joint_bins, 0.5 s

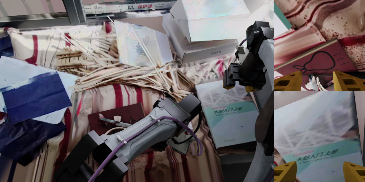R joints -14 122 105 -74 0 -2, 395 -330 106, -1 1 -100, -21 -98 0, 54. L joints -52 114 84 -59 -14 63, 261 -35 69, 19 14 -97, -90 42 -12, 35. Camera -4 42 864, 48 -4 -88, -8 -100 0

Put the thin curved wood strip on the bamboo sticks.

128 128 128 128 128 128 151 141 110 106 132 121 69 97
